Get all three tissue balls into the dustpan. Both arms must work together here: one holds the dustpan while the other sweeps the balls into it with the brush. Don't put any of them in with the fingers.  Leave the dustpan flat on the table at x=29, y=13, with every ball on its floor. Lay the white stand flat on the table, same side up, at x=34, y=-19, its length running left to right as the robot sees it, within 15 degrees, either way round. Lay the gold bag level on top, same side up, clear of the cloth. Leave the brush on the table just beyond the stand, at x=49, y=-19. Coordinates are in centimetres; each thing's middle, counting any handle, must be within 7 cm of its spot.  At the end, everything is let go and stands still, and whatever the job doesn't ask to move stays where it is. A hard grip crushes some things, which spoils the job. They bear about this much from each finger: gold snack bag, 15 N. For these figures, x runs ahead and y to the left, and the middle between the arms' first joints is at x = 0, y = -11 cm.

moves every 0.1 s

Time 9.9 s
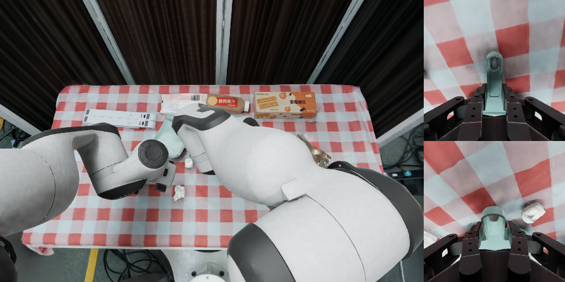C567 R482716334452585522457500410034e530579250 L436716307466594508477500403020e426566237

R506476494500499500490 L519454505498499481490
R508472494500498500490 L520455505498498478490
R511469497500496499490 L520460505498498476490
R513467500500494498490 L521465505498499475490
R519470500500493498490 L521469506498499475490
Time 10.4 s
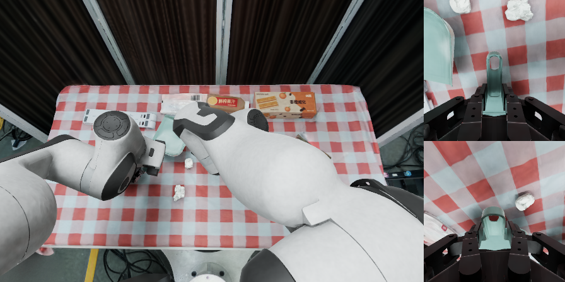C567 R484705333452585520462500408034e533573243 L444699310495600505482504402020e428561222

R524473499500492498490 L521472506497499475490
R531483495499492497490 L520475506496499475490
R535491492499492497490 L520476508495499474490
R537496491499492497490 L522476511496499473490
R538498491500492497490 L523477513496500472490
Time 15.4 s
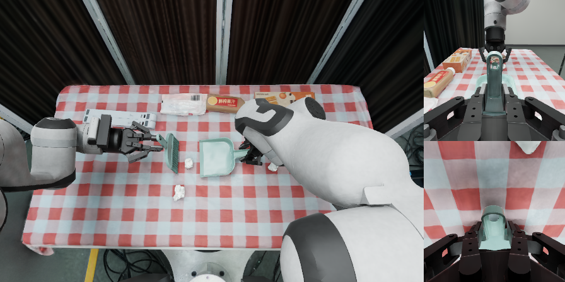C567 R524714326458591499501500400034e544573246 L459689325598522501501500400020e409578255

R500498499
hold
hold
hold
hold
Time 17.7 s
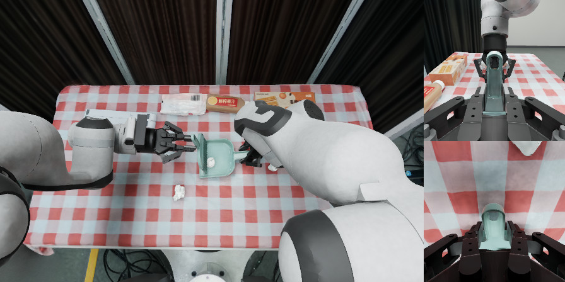C567 R524717325458591499501500400034e544574247 L485689325598522500500500400020e418577255

R500498501500500501490 L520494501
R501497501500501502490 L513490501
R502493500500501504490 L503477502
R503490500500500507490 L496465502
R502490499500500507490 L494465501
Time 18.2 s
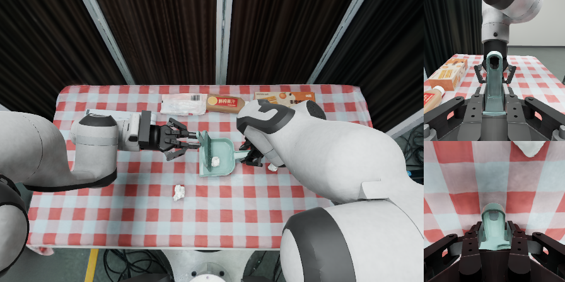C567 R524717326456590500500500400034e544574247 L488683326597522501501500400020e419575252

R511483491499503506490 L499462498500503500490
R520476483499506505490 L505463495500507500490
R520474479499506504490 L508471494499508500490
R525469470499507503490 L513480494499511501490
R528467463499508501490 L517487495499512501490
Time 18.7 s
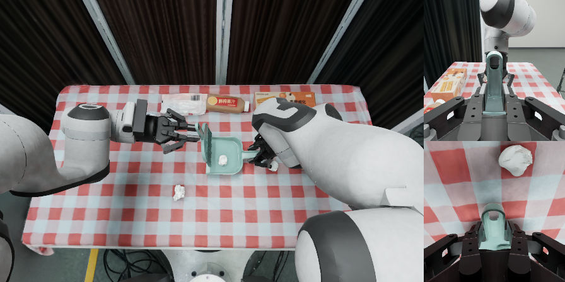C567 R531714324453588503494500400034e548572245 L488671326598522498498500400020e421570245

R530465458499510501490 L522490497499514501490
R523469463499508501490 L520494500499512501490
R524472461498509500490 L521497502499513501490
R526475460498510500490 L523500502499514500490
R530477457497512499490 L525503503499515500490
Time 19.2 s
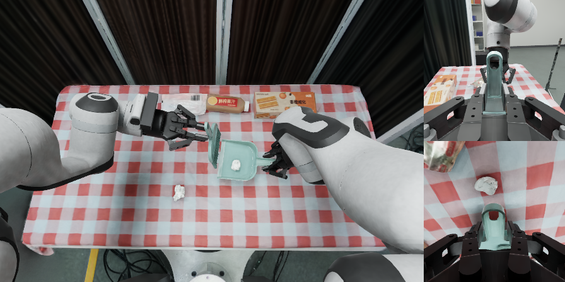C567 R541707315454588508484501401034e550566234 L494667324597523488487501401020e422570245

R525480463497510499490 L521506504499513500490
R527482462498510498490 L523509505499513500490
R529484461498510497490 L524511504499514500490
R532486457498511497490 L527512504499515500490
R526487462498510498490 L523512505498513500490
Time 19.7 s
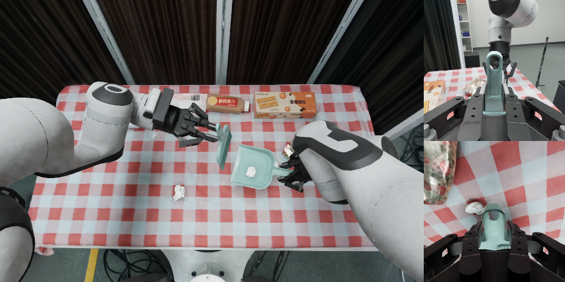C567 R554704305457589513471500404034e553562223 L503667323594523475474501403020e424574250

R526487461498510498490 L524513505498513500490
R527488460498511498490 L525513505499514500490
R531488458497512497490 L527514505499515500490
R523489463498510498490 L523512505499513500490
R524490462498510498490 L524513506499514500490
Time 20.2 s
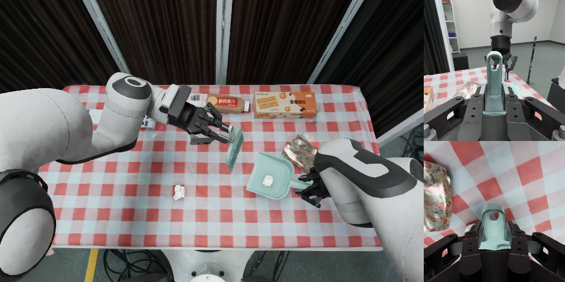C567 R566702294461591516459499409034e554560213 L511669323590523464463501407020e426579257

R524491461498511498490 L525515505499515500490
R528492458498513498490 L527516505499516500490
R521493464499511499490 L523515506499513500490
R521497463499511499490 L525517506499514500490
R521501463499511498490 L526520505499515500490
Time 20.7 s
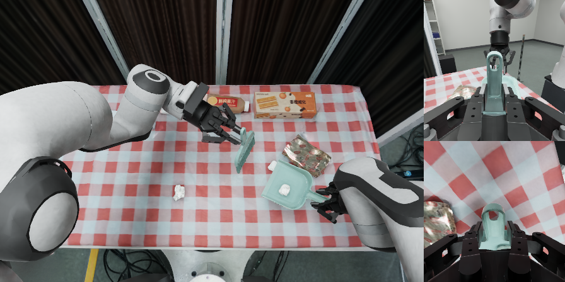C567 R578702284466592520447500415034e555559206 L519672322585523452451500413020e430585264

R524505460498513498490 L529522505499517500490
R517503466498510499490 L524520506499514500490
R516506466498511499490 L524522507499514500490
R514508469499511499490 L521524507499514500490
R513510470499510498490 L519523507499514500490
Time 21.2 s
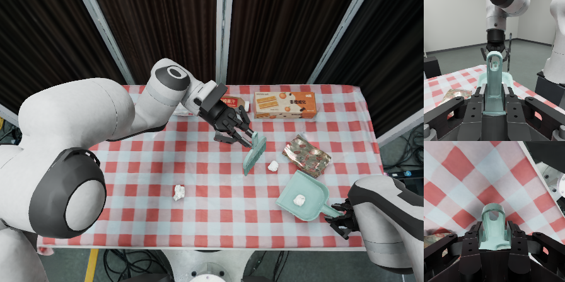C567 R588706274473593523436500423034e556559204 L528677321577523440438500421020e434595271

R510510472500509499490 L518522507499513500490
R504511480500506500490 L514524507499509500490
R499512486500503501490 L509525507500507500490
R496513491 L504524506500505500490
R495514493 L501521505500504500490
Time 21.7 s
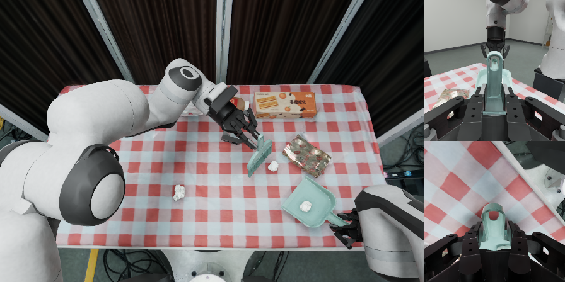C567 R592709269475594525431501428034e558559204 L532682322573522435433500425020e438603275

R495514495 L500519504500504500490
R495512496 L501518504500504500490
R496511498 L501518503501504500490
R497510499 L502518503501504500490
R497508499 L502516503501504500490
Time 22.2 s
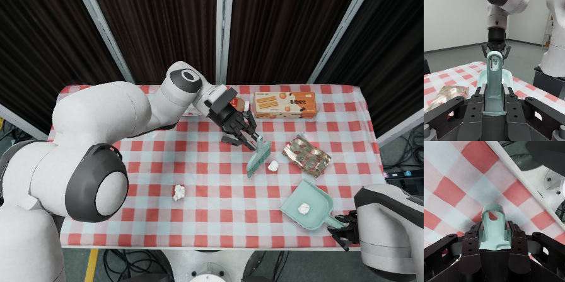C567 R591713268475594525431501428034e559560209 L532686322572522435433499426020e438606276

R497506499 L501514503501504500490
R497504499 L501512503501504500490
R496502500 L500510503501503500490
R496501500 L500509503501503500490
R495501500 L500509503501503500490
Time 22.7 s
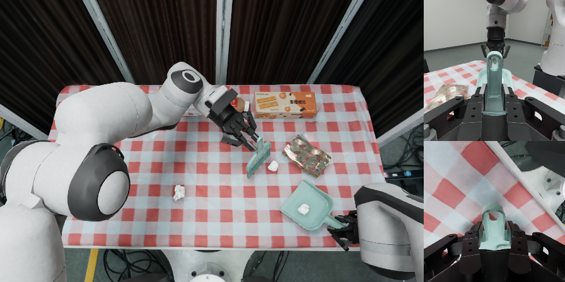C567 R591714268475594524431500427034e560560211 L532688322572522434432499426020e438608277

R496501499 L501508503501503500490
R496501499 L502505503
R497501498 L502502503
R498501498 L501499502
R499500498 L500498501
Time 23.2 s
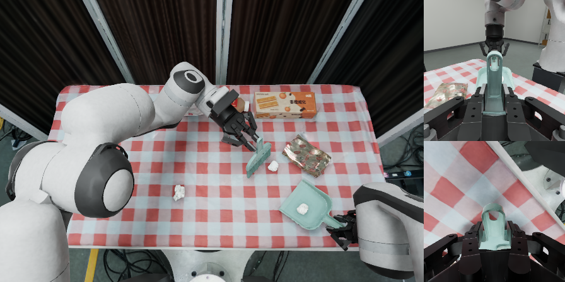C567 R591714268475594524431500427034e560560211 L533690323570522432431500428020e439611278

R499500498 L499497500
L499498499
L499498499
L499499498
L499499498
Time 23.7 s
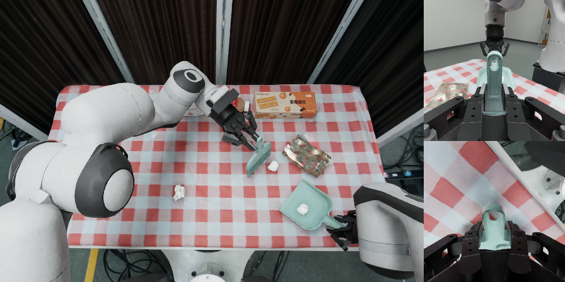C567 R591714268475594524431500427034e560560211 L533690324570522432431500428020e439611278

L499499498
L499499498
L499499498
R499501499 L508498491
R499503499 L516497483
R499503500 L524498475
R500503501 L530500470
R501503502 L533501468
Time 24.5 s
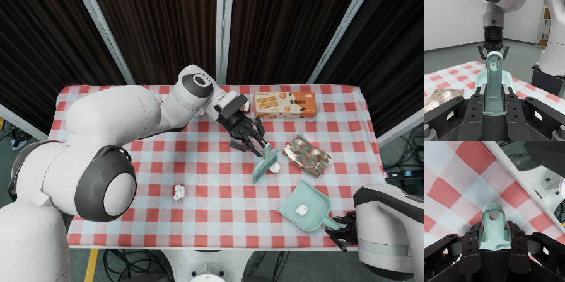C567 R590714267474594524432500427034e560560211 L538689318569522431429499430020e441609277

R501503502 L533500469501497500490
R501504502 L532499471500496499490
R501504502 L531499473500495498490
R501504502 L527499478500495498490
R501504503 L523499482500495498490
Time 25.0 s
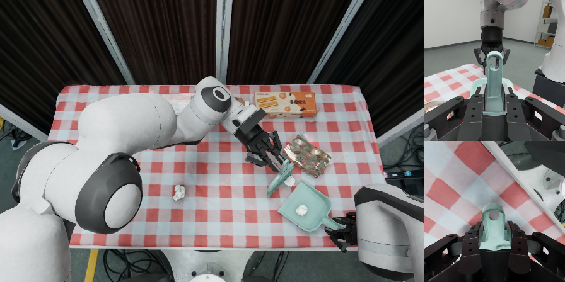C567 R590715267474593525431500427034e560561212 L550689305567523429428498431020e446605274

R501504503 L519499485501495498490
R502504503 L518499487501495498490
R502504503 L518498488501495497490
R502504503 L519498487501495497490
R501503503 L519498487501495497490
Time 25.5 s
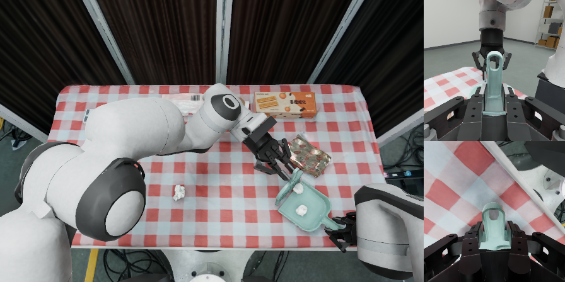C567 R590716267474593524431500427034e560561213 L556689299567523430428497431020e448604272

R501502503 L520498487501495497490
R501501503 L519497487501495497490
R501500502 L519497487501496497490
L519497487501496497490
L519497487501495498490
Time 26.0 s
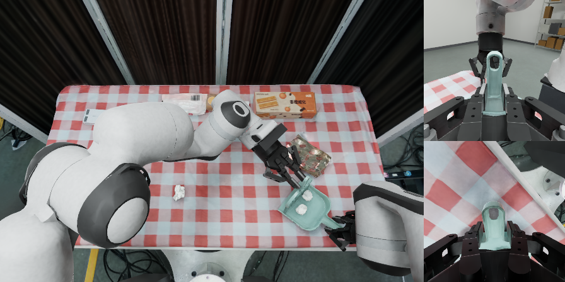C567 R591717268474594523432499427034e560561215 L562689293567523429428498431020e450602271

R500498500 L516495491501495498490
R500498500501501500490 L511493494501495498490
R500495500503501502490 L503480501501495498490
R501492499505501504490 L497467507501495498490
R496488503505498504490 L485461510500493498490
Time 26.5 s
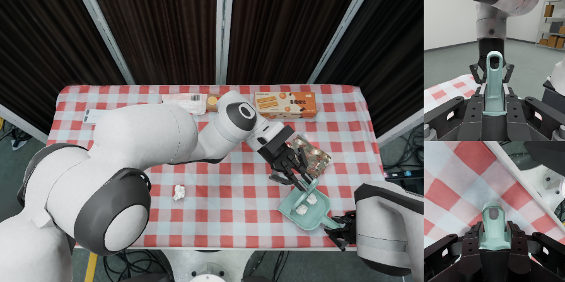C567 R590716268473593524431499427034e560561215 L565684292567524430428499430020e450599269

R492484507506497504490 L473458509499492498490
R489481510506496504490 L465461507498491498490
R482479514505493502490 L456473503498489499490
R476479518503491501490 L452483499498487499490
R470480521502490499490 L450491495498487498490
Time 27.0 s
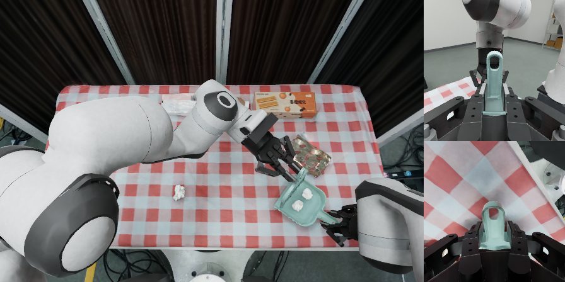C567 R587714272469591526436500423034e560561213 L554674295572525435433499426020e443588264

R474483516501492500490 L461495494499489497490
R473485514500493499490 L461497495500489497490
R473486512500492499490 L460497496500488497490
R471485513499492498490 L456496497501487497490
R476486510500494498490 L463496498501489497490
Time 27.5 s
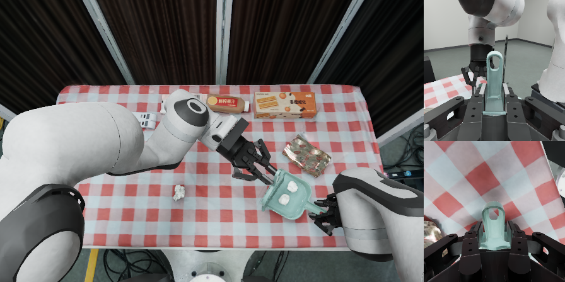C567 R576710279467592522446500416034e557560211 L537674294578524442441497419020e435579257

R476487510500494498490 L461496499501488497490
R476487509500493497490 L459495499501488497490
R474488509500493497490 L455496499501487497490
R479489507500495497490 L464496499501488497490
R478489507500494497490 L462496499502488496490
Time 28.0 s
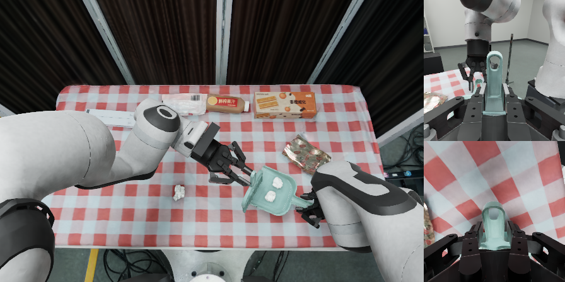C567 R566709283465592518454500411034e554560211 L522674293583524450449497414020e430573250

R478490507500494496490 L461496499502487496490
R475490508500493496490 L456496499502486496490
R481490506500495496490 L464496500502488497490
R479490507501494496490 L462495500502488497490
R478490508501494496490 L461495501502487497490
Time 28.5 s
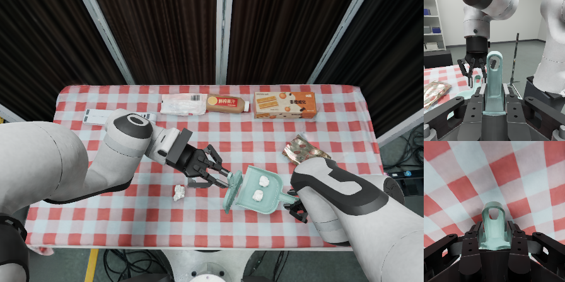C567 R556708286465593514463500407034e552560211 L507675292588524458458497409020e426569244

R475489509501493496490 L457495501502486497490
R481490507501495496490 L466495501502488496490
R480490508500494496490 L464496501502488496490
R479491507500494496490 L462496501503487497490
R475491509500493496490 L457497501503486497490
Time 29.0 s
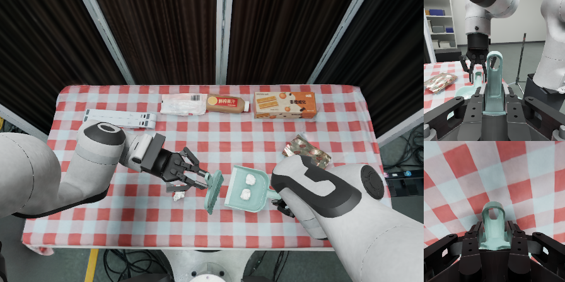C567 R547707289466593510472500404034e550560212 L493676292592524468468497405020e423567239

R480493507500494496490 L465496501503488497490
R478494506500494496490 L463497500503488497490
R478496505500493496490 L461499499503488497490
R475498506500492495490 L456501498503488498490
R481499505500494496490 L464501498503490498490
